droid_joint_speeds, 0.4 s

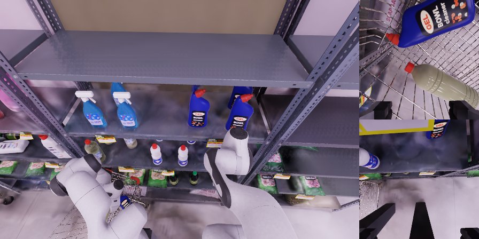R joints -1 -39 1 -158 1 121 46, 334 -227 317, 4 0 -100, -2 -100 0, 78. L joints 49 69 -3 -113 125 149 33, 271 527 -237, -10 45 -89, -91 -40 -9, 56. Camera -82 -20 1149, 64 4 -76, 5 -100 0

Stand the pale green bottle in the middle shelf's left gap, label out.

[0.00, 0.00, 0.00, 0.00, 0.00, 0.00, 0.00, 0.00, 0.00, 0.19, 0.01, 0.19, 0.03, 0.00, 0.01, 0.29]
